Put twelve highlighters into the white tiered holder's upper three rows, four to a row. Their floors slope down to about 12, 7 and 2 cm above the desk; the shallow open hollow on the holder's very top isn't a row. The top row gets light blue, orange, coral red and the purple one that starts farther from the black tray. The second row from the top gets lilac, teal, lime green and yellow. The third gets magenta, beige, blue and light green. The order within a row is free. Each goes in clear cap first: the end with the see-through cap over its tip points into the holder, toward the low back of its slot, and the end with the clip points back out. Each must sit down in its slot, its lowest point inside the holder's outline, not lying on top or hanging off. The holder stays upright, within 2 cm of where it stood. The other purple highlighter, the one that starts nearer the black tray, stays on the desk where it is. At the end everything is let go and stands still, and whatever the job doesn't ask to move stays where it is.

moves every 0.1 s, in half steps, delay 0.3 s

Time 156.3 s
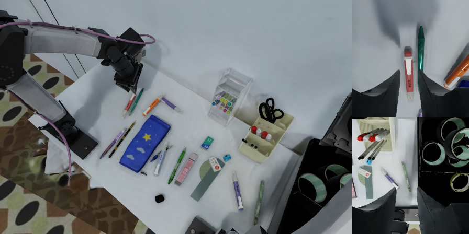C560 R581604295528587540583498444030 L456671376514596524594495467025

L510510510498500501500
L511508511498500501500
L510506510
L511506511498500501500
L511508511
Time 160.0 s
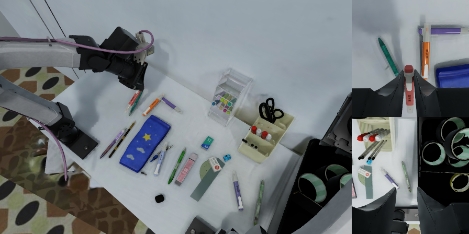C560 R581604295528587540583498444030 L470656370550579536572485432012

L565430408539582459490
L565428405541580458490
L565426402542580456490
L564424401542580456490
L563424399544580455490
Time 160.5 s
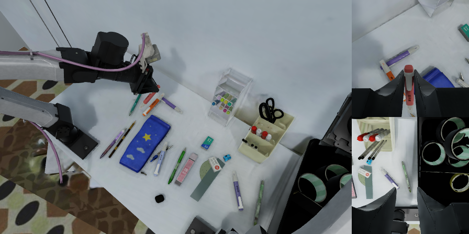C560 R581604295528587540583498444030 L487640357585549521527493404012

L563426399546580456490
L561422396551580455490
L559410397554580449490
L555398395557578443490
L546400394560576440490
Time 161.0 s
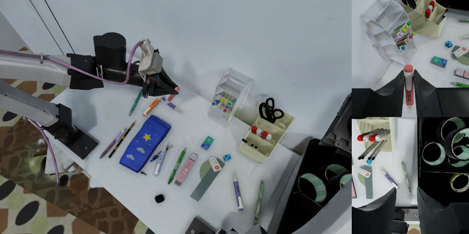C560 R581604295528587540583498444030 L503624343598517487484519403012

L536410395560572437490
L529414395562568433490
L531448430549554446490
L534476463536540459490
L527498489523526477490
